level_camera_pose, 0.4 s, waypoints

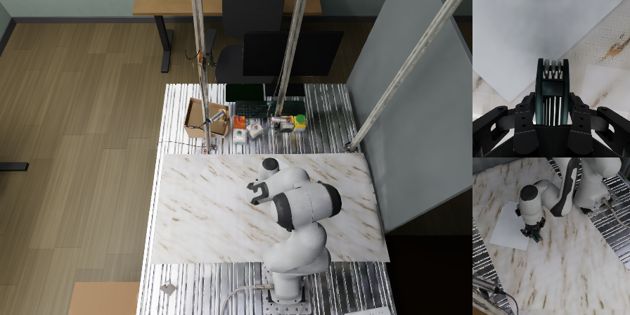R 144 1503 575, 0 100 0, 14 0 -99, 40. Camera 1575, 0 89 46, 100 0 0
R536876394500600500514500401040

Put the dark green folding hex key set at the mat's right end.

R574875392499600500509500400000
